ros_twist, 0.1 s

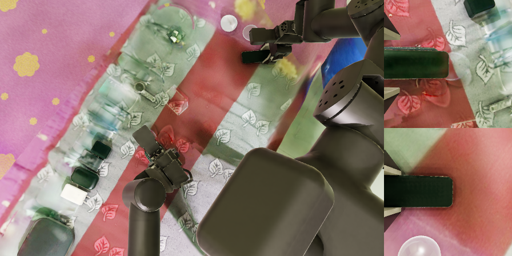R 238 -519 14, 19 17 -97, 68 -73 0, 42. L 291 0 106, 25 -6 -97, -26 -96 -1, 62. Camera 155 28 1224, 11 -15 -98, -80 -60 0

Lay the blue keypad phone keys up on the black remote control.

right_twist: {linear: {x: -0.001, y: 0.008, z: 0.076}, angular: {x: 0.00, y: 0.00, z: 0.00}}
right_gripper: {position: 0.027}
left_twist: {linear: {x: 0.003, y: 0.004, z: 0.021}, angular: {x: 0.00, y: 0.00, z: 0.00}}
left_gripper: {position: 0.064}
